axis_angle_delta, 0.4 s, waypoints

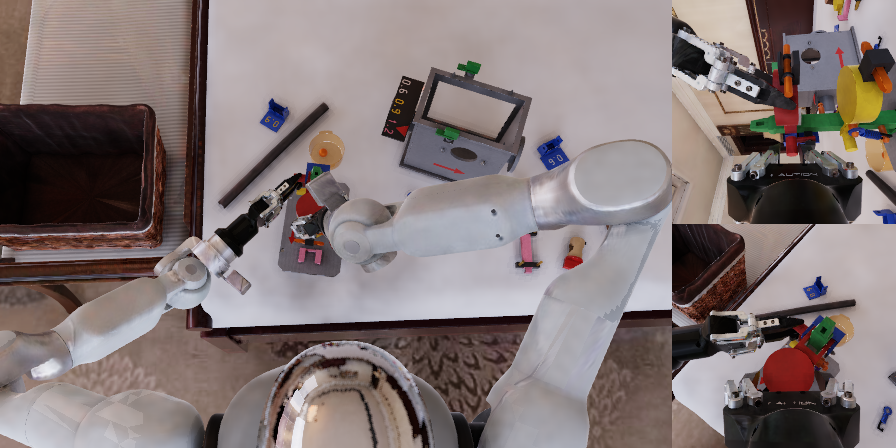R 426 43 201, 41 28 -87, 58 -81 1, 73. L 490 73 204, 70 -71 4, 6 1 -100, 24. Camera 51 11 1278, 31 -1 -95, 0 -100 1

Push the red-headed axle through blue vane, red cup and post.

right position: -1.1 -1.6 3.5; rotation: -0.07 0.17 -0.98 1.1; gripper: 7.3
left position: -2.6 2.6 -0.2; rotation: 0.41 0.66 -0.63 0.1; gripper: 2.5
